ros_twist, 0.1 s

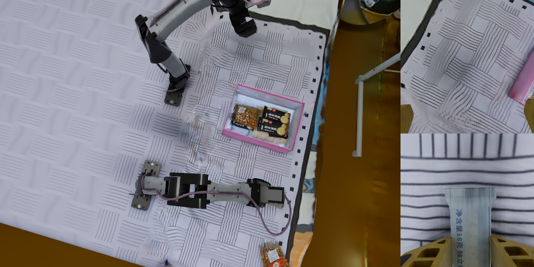R 465 -143 13, 34 2 -94, 6 -100 0, 30. L 218 407 321, 44 26 -86, 51 -86 0, 94. Camera 215 -168 1097, -5 19 -98, 96 27 0

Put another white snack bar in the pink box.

right_twist: {linear: {x: -0.065, y: 0.020, z: 0.168}, angular: {x: -0.06, y: 0.26, z: -0.22}}
right_gripper: {position: 0.027}
left_twist: {linear: {x: 0.000, y: 0.000, z: 0.000}, angular: {x: 0.00, y: 0.00, z: 0.00}}
left_gripper: {position: 0.094}
